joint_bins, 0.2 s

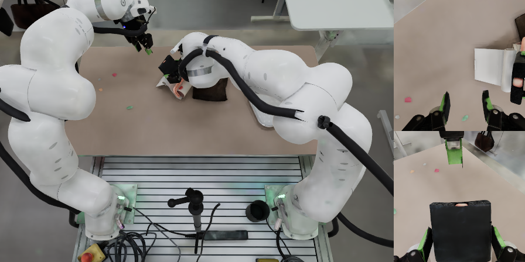R joints 48 22 1 -107 111 168 -116, 531 130 107, 40 73 -55, 87 -49 -2, 87. L joints -22 14 13 -98 -15 107 27, 591 241 161, -10 -17 -98, -49 -85 20, 52. Camera -164 10 971, 42 1 -91, 0 -100 -1

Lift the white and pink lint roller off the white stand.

128 131 128 131 128 129 129 255 128 128 128 128 128 128 128 153
